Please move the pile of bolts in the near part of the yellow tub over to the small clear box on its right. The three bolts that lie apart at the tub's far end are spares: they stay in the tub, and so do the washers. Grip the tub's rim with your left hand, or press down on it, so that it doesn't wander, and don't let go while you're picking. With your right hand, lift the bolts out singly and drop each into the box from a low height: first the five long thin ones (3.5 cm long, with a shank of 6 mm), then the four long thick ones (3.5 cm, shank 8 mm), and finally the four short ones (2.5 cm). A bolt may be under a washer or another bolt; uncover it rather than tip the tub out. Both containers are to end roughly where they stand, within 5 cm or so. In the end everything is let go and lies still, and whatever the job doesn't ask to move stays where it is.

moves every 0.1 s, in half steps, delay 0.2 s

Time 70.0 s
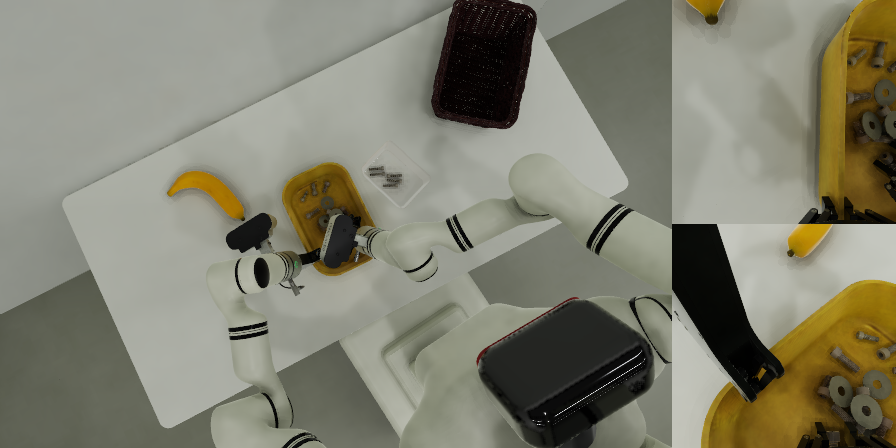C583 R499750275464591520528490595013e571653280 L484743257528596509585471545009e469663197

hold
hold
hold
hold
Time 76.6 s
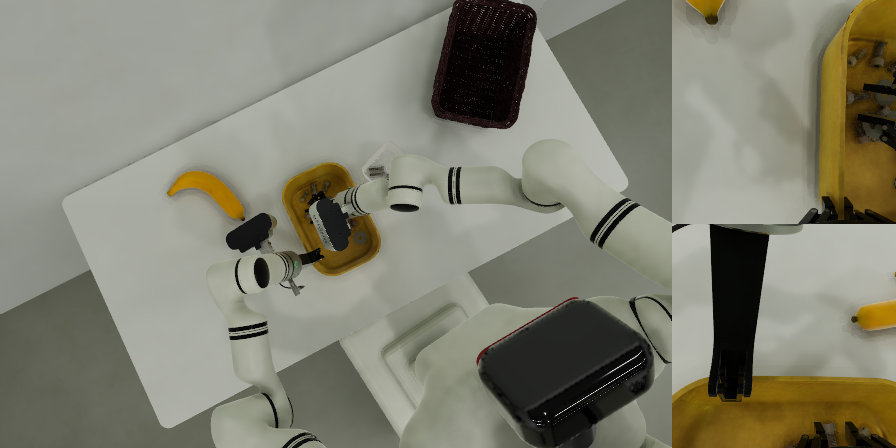C583 R482745284447585496460479589022e573652282 L484743257528596509585471545009e469663197

R490512498
R490514498
R493512497
R495508495
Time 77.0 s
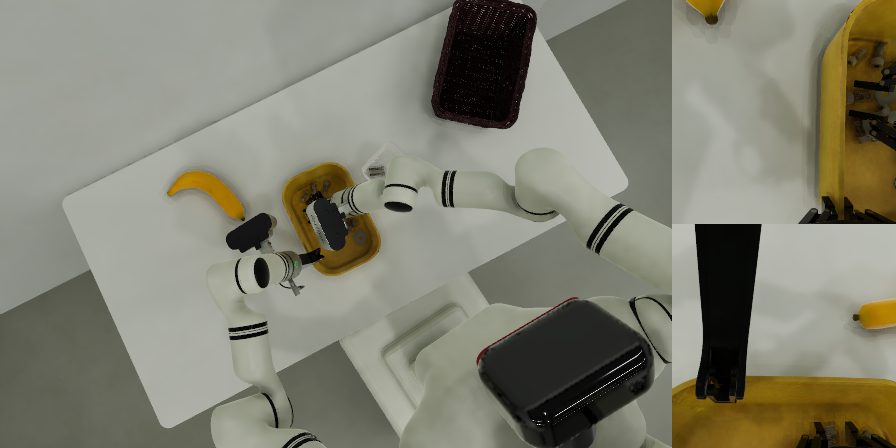C583 R480747284447585496460479589022e571653279 L484743257528596509585471545009e469663197

R494506497
R494508499
R494508497
R497506495
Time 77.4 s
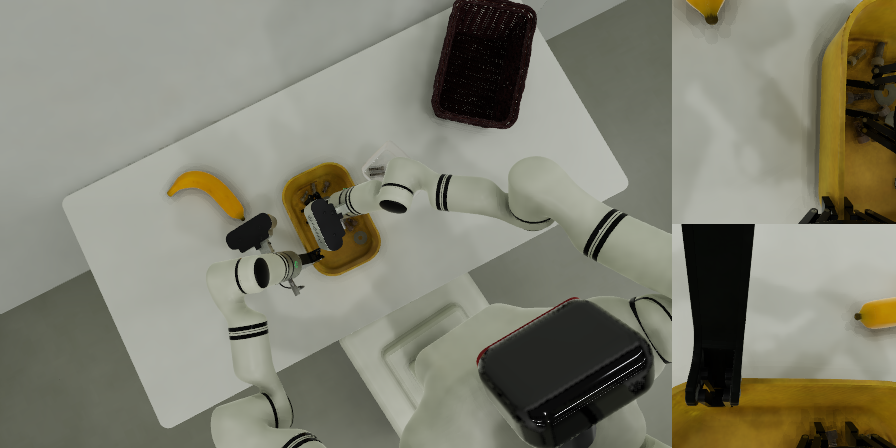C583 R479748284447585496460479589022e569654277 L484743257528596509585471545009e469663197

R496504497498500500485
R496506499500500500485
R497504495500502500492
R501504494
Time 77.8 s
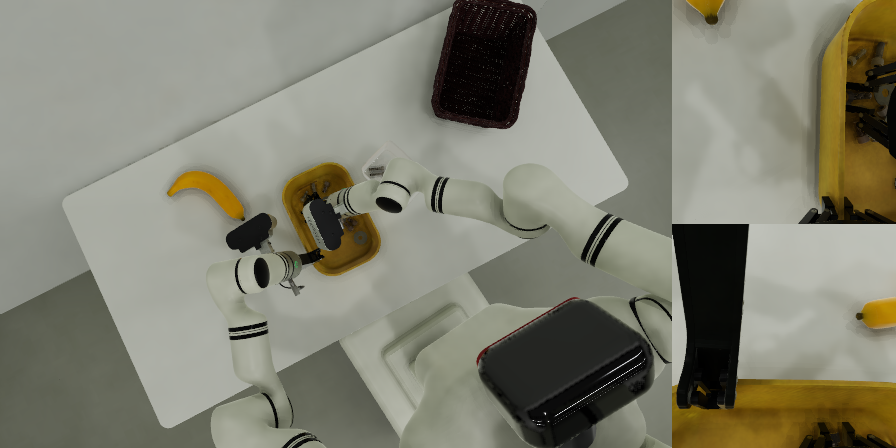C583 R478749284447585496460479589012e567654274 L484743257528596509585471545009e469663197

R503504496
R502504498
R500500500
hold
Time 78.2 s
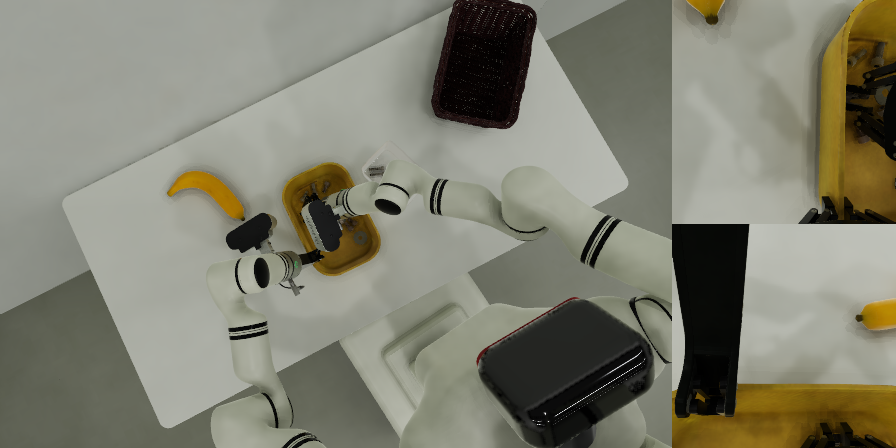C583 R478749283447585497461479589012e567654274 L484743257528596509585471545009e469663197

hold
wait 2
R508488499
R516474501
R539450509
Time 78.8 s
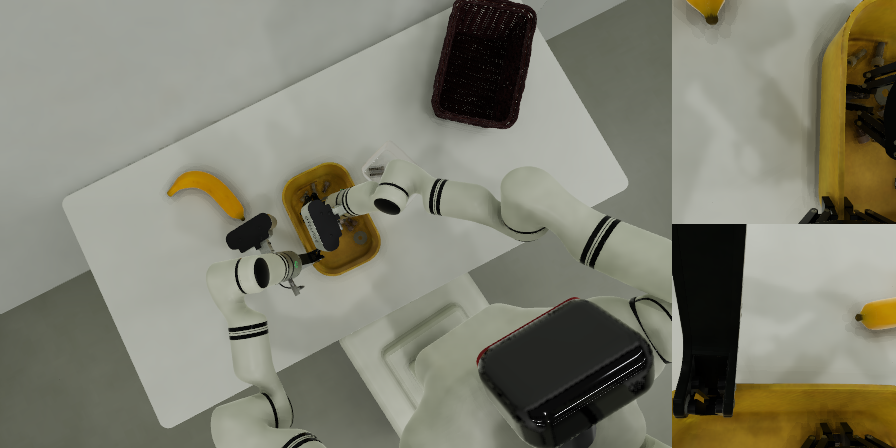C583 R478748282447585496462480590012e569653277 L484743257528596509585471545009e469663197

R553428510
R572422528501506494490
R586424540496516487490
R594456562495520483490
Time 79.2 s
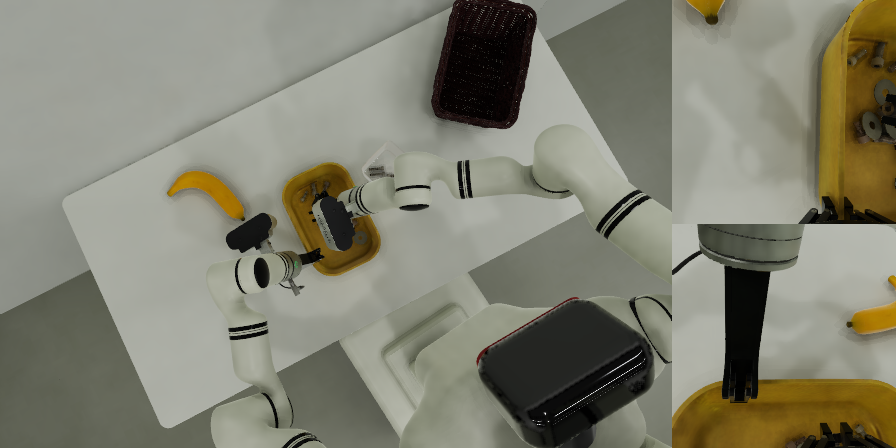C583 R490733285449586497465483592012e581645292 L484743257528596509585471545009e469663197

R598484577493524482490
R602500584490528480490
R598500583490528480490
R595514581490528480490
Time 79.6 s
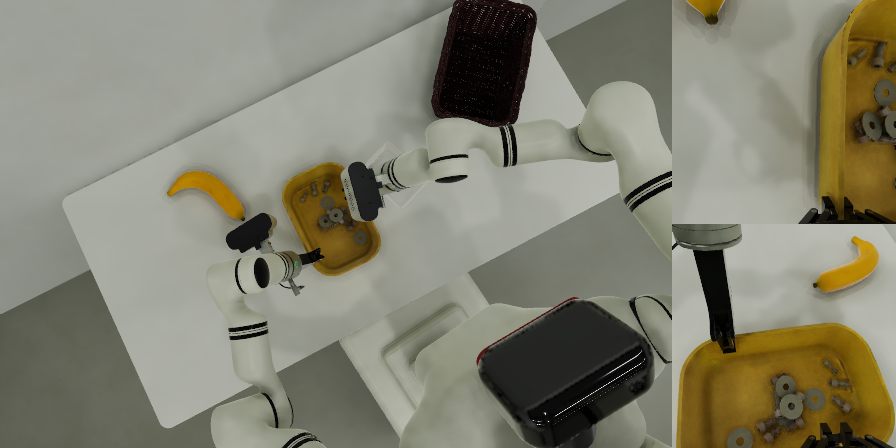C583 R508729297460592499477491597012e591639300 L484743257528596509585471545009e469663197

R592530576490528480490
R560560548492520486490e512536490
R527582521497510495490e494554479
R511570496
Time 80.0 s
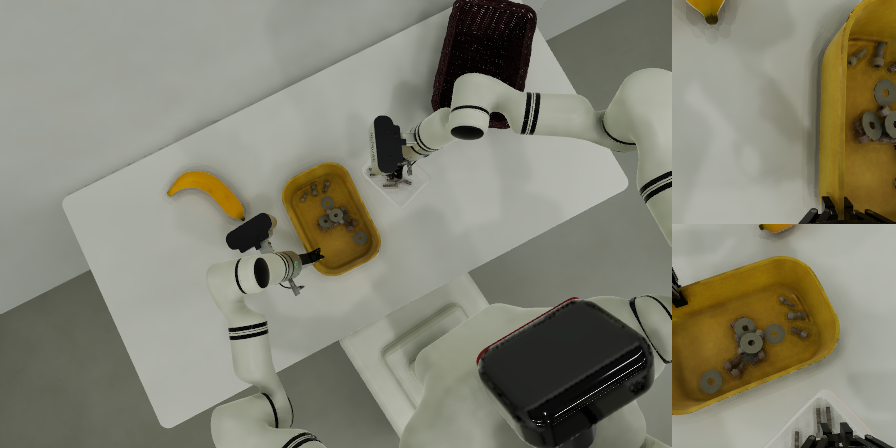C583 R524737313471596499494499600012e596640301 L484743257528596509585471545009e469663197

R506544499
R500520500500502500514
R502508500500502498509
R502502502500500500506
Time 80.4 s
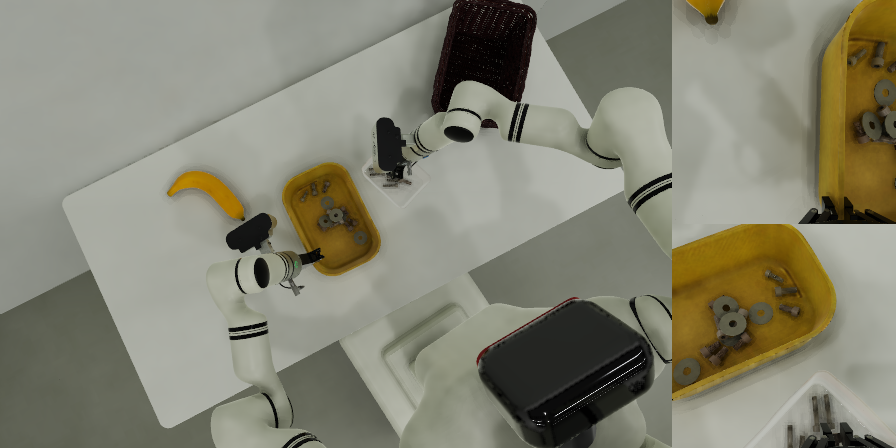C583 R525745312472596499496500600017e595646299 L484743257528596509585471545009e469663197

hold
hold
hold
hold
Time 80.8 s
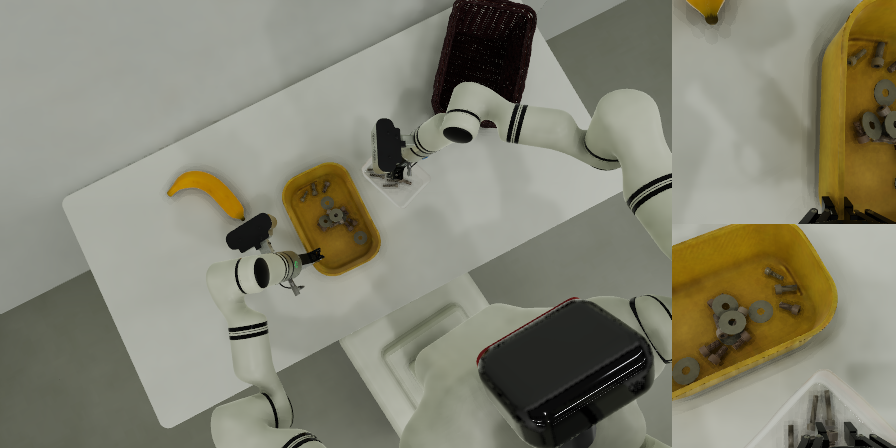C583 R525745312472596499496500600020e595645299 L484743257528596509585471545009e469663197

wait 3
R500470500500500500520
R498440498500500500520
R474426475498498500513
R452426450496496501500
R428454426493494503500
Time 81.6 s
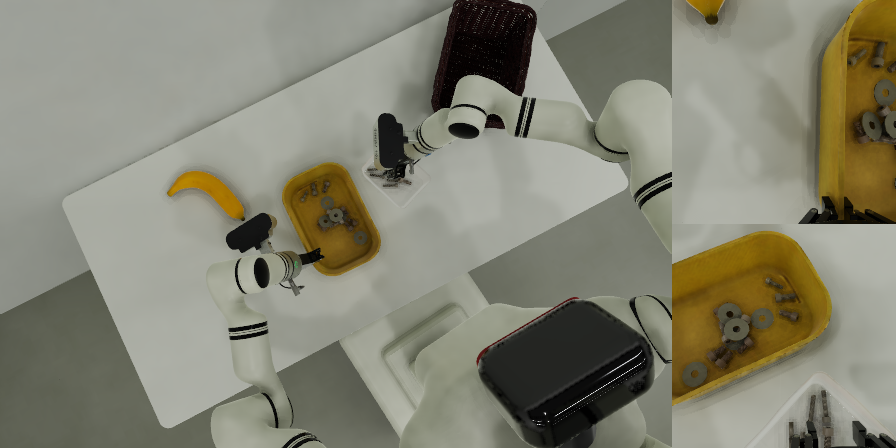C583 R524736311472596498497501600039e594642300 L484743257528596509585471545009e469663197

R422484416493494503500
R418508405491494502500
R419518410491494502500
R435544433494496501500
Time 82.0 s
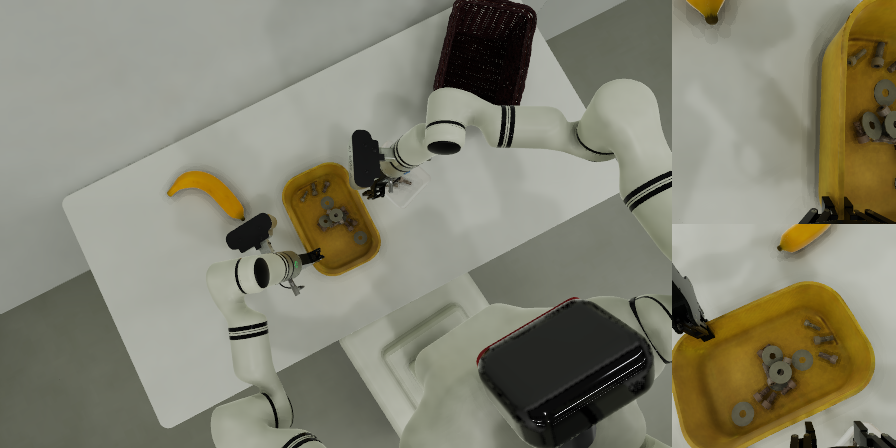C583 R507731293470595491494507600040e583641295 L484743257528596509585471545009e469663197

R451566458
R473556479
R485534483
R493516495
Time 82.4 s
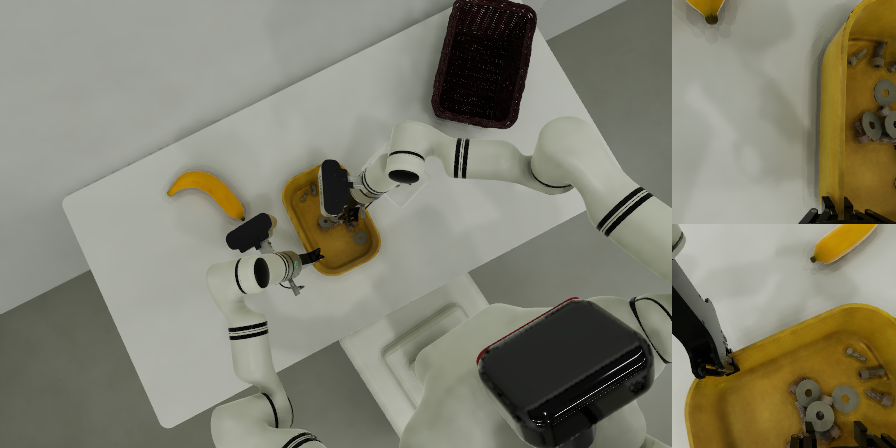C583 R498742285470595489493509599040e573645288 L484743257528596509585471545009e469663197

R497504495
hold
hold
hold
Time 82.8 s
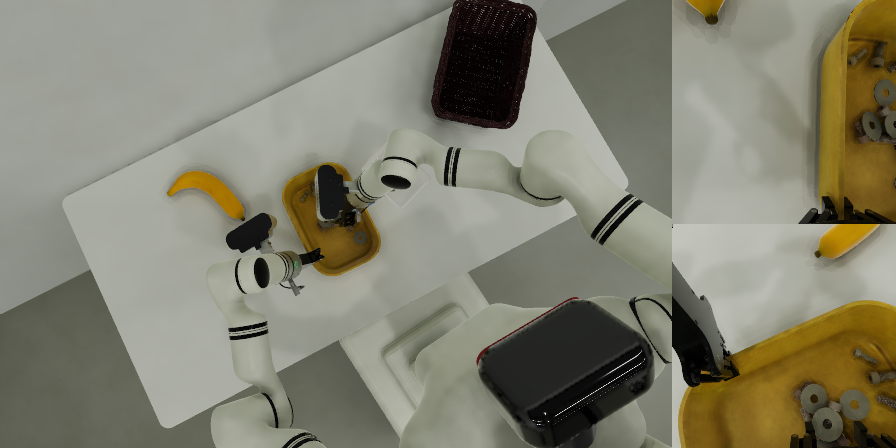C583 R498743285470595489493510599040e570647284 L484743257528596509585471545009e469663197

hold
R499506496498500500500
R497512495
R496514497
R494514497
R494512497
R496510497
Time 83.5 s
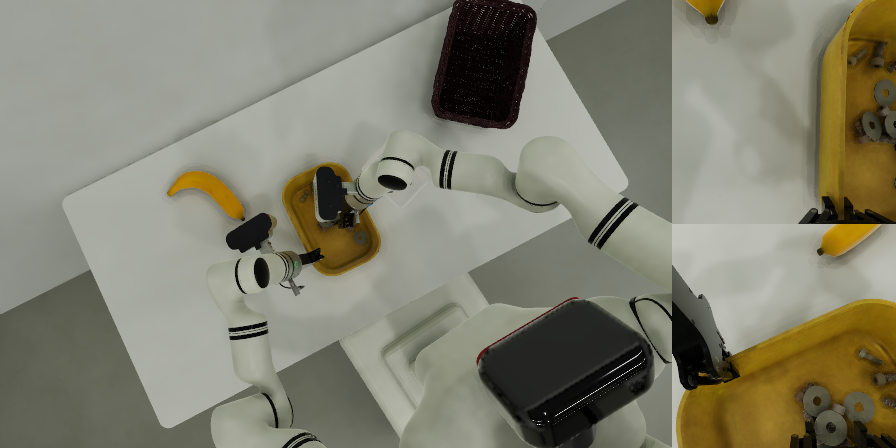C583 R497746284470595488493510599040e569647282 L484743257528596509585471545009e469663197

R496510497
R498508500
R498504498
R498504500498500500484
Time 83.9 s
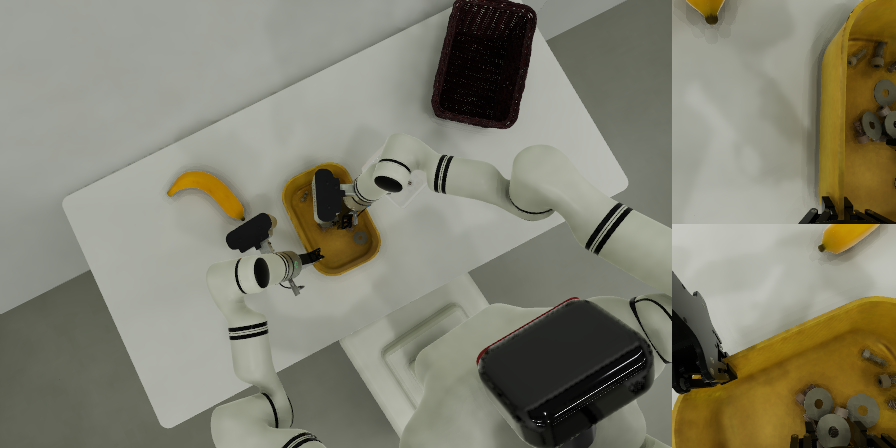C583 R497748284470595488493510599040e567648280 L484743257528596509585471545009e469663197

R498504500498500500484
R500502500500500500490
R500500498500498500494
R502500502500500500494
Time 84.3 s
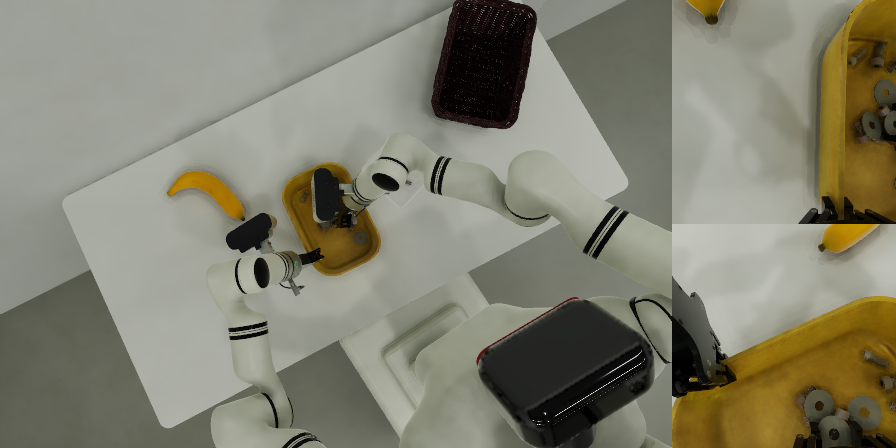C583 R496748283470595487493511599031e566648278 L484743257528596509585471545009e469663197

R502500502500502500494
R502502502502500500504
R503502505
R503502505
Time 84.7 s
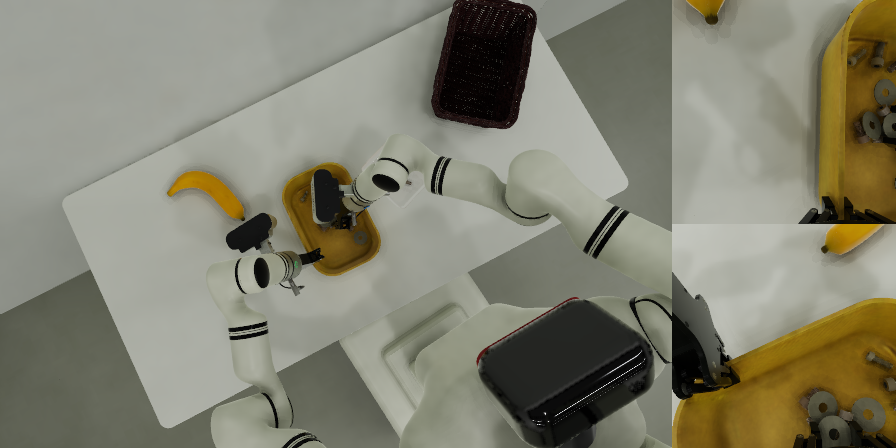C583 R496748283470594487493511599031e566648279 L484743257528596509585471545009e469663197

R503502505
R501502504
R501500504
hold
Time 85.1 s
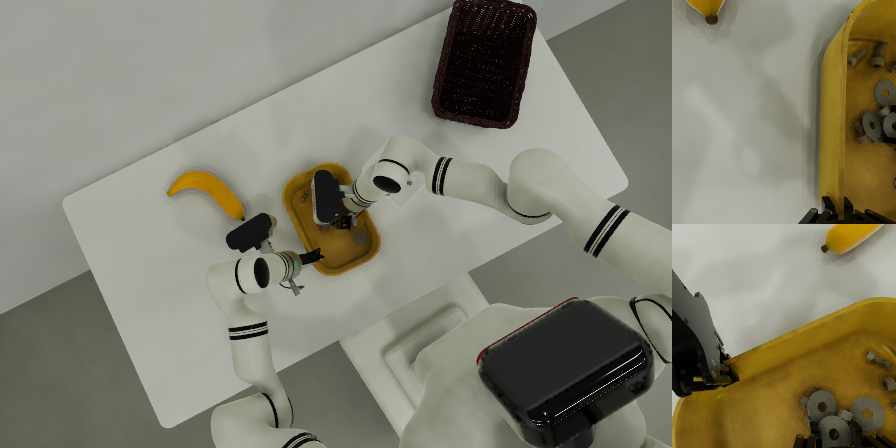C583 R496748283470595488492511599031e567648279 L484743257528596509585471545009e469663197

hold
R504502503
R504502503
hold
hold
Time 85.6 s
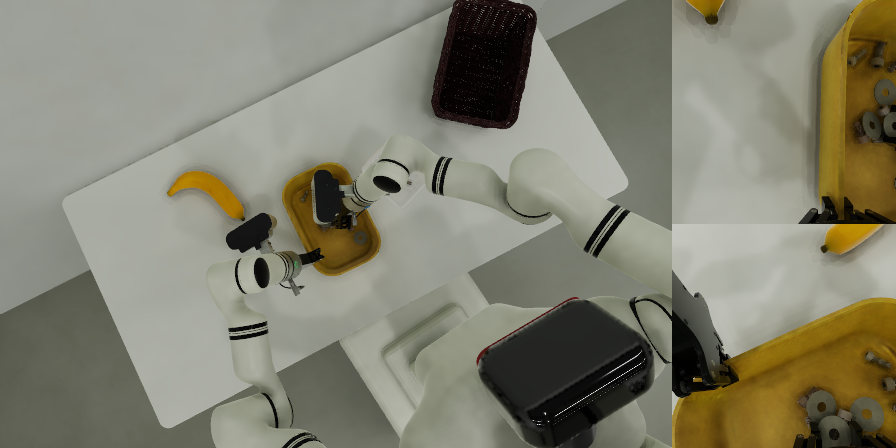C583 R496748283470595487492511599031e567648280 L484743257528596509585471545009e469663197

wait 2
R504494503
R506486501
R507484483504500501500
R508488467506498501500
R509494451508494501500
